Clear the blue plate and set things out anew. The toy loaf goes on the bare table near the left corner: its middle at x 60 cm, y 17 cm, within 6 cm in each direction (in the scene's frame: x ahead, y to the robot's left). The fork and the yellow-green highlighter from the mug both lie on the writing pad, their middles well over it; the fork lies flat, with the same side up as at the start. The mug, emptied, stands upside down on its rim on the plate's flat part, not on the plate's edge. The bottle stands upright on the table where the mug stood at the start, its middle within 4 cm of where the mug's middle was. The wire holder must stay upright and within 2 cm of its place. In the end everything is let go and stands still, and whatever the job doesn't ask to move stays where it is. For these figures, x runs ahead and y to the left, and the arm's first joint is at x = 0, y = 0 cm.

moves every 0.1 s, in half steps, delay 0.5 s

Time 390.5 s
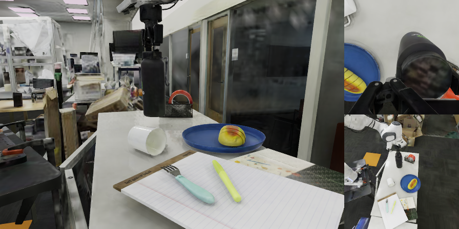C512 R484501464501600499457501590067e404386389

R538538488
R532546492
R530544496
R529540500
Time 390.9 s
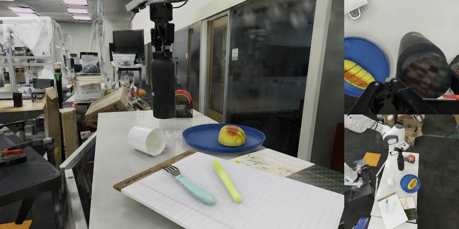C512 R493501457501600500457501590067e407387388

R524536504
R522532505
R519530506
R520526504
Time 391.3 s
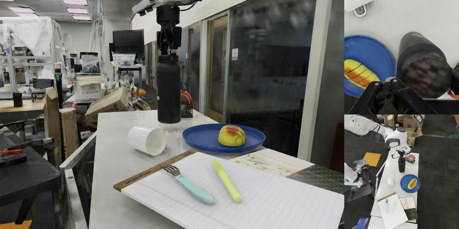C512 R496505455498600499457500590067e410389388

R520524504
R518524504
R518522504
R519522502
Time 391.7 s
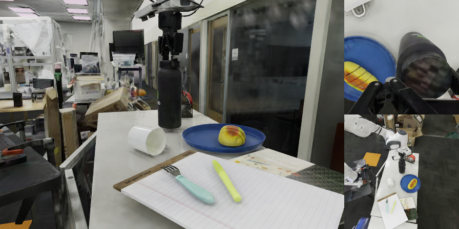C512 R497508455498600500457499590067e413390389

R519520502500500496522
R519520502500500496522
R519518502500500496522
R516516503501500494515
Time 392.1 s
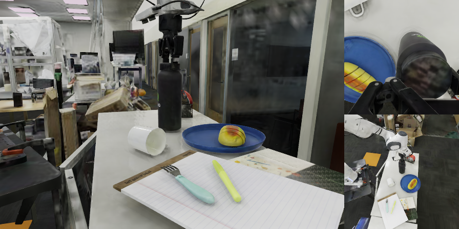C512 R497510455497600500457499590067e414391389

R513520501500500496506
R511522500
R508522497
R505520498
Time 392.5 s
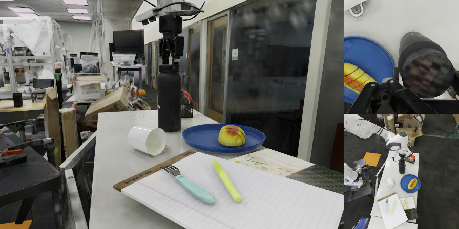C512 R498511455498600500457499590082e414391389

R503512499
R500506500
hold
R497496501
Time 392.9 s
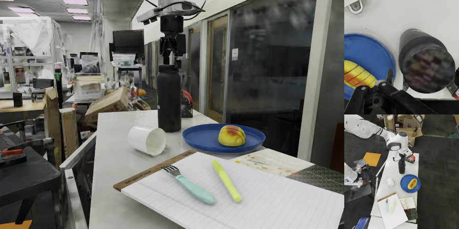C512 R499512455499600501457499590088e415392389

R498496499
R498496499
R499496497
R499496497
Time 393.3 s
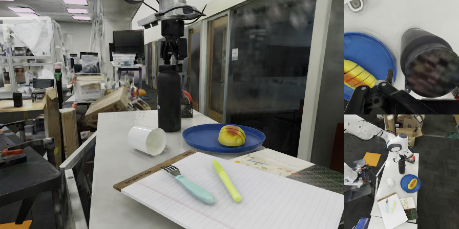C512 R500514455499600500456499590088e416393390

R499496497
R499496497
R498496499
R498496499
